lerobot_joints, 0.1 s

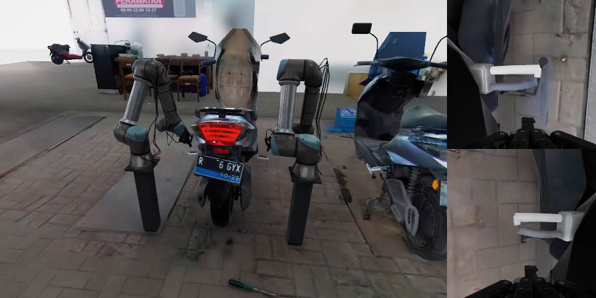R joints 83 -66 140 -171 -67 -3, 433 -303 459, 16 37 -92, 0 93 37, 0. L joints 57 -62 139 -187 -103 -37, 434 296 460, 16 -37 -92, 0 93 -37, 0. Camera -1287 -178 1261, 90 11 -43, 12 -99 0
{"right_j1.pos": 83.3, "right_j2.pos": -66.4, "right_j3.pos": 140.4, "right_j4.pos": -171.4, "right_j5.pos": -67.4, "right_j6.pos": -3.1, "right_grip.pos": 0, "left_j1.pos": 57.4, "left_j2.pos": -61.6, "left_j3.pos": 138.9, "left_j4.pos": -187.4, "left_j5.pos": -103.2, "left_j6.pos": -36.6, "left_grip.pos": 1}

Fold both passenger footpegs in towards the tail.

{"right_j1.pos": 83.6, "right_j2.pos": -64.9, "right_j3.pos": 140.8, "right_j4.pos": -173.5, "right_j5.pos": -67.4, "right_j6.pos": -2.7, "right_grip.pos": 0, "left_j1.pos": 56.7, "left_j2.pos": -60.1, "left_j3.pos": 139.2, "left_j4.pos": -189.3, "left_j5.pos": -102.9, "left_j6.pos": -37.2, "left_grip.pos": 0}
